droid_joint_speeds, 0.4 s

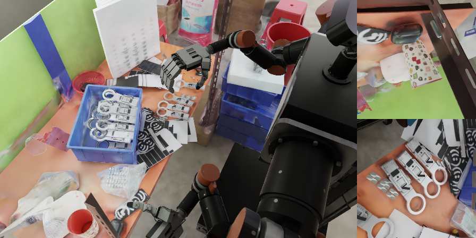R joints 136 -84 -107 -83 -111 -50 143, 479 -142 162, -5 9 -99, -93 -37 1, 90, tips -100 -49 145, -131 -157 144, -103 -174 142, -75 -190 139. L joints -96 -87 -40 89 95 -130 31, 386 485 148, 94 2 -33, -13 95 -30, 144, tips -105 35 147, -157 204 127, -127 222 126, -95 234 127. Camera 128 617 1039, 28 -53 -80, -88 -47 0

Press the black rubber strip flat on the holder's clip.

done
